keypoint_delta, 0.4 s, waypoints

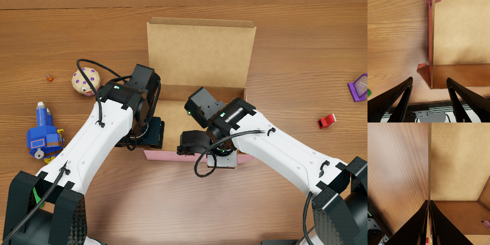R 89 814 220, 1 100 1, 4 -1 100, 2. L -96 797 248, 5 100 0, 100 -5 -6, 61. Camera 902, 0 94 35, 100 0 0

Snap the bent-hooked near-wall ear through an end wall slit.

R500500500500500505500500496 L505509497492505501483496500
